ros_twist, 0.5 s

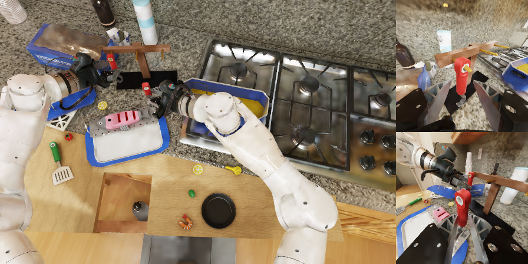R 599 124 152, 42 81 -40, 89 -47 -1, 20. L 711 271 146, 71 -55 -45, -59 -81 5, 47. Camera 174 -56 849, 40 2 -92, 5 -100 0

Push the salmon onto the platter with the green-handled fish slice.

right_twist: {linear: {x: 0.000, y: 0.000, z: 0.000}, angular: {x: 0.00, y: 0.00, z: 0.00}}
right_gripper: {position: 0.007}
left_twist: {linear: {x: -0.074, y: 0.057, z: 0.009}, angular: {x: 0.00, y: 0.05, z: 0.05}}
left_gripper: {position: 0.048}
